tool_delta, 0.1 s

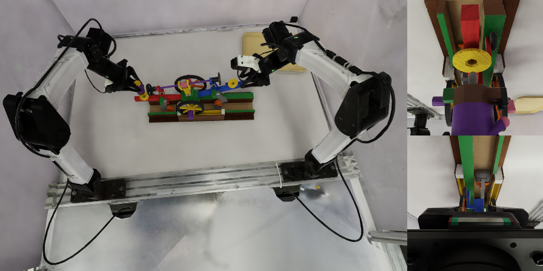R 134 702 481, -62 78 1, 2 2 -100, 39. L -250 702 464, 55 83 3, -2 -2 100, 29. Camera 885, -1 93 36, 100 2 0

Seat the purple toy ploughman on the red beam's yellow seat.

R507507481497504501501 L503500506501499500494
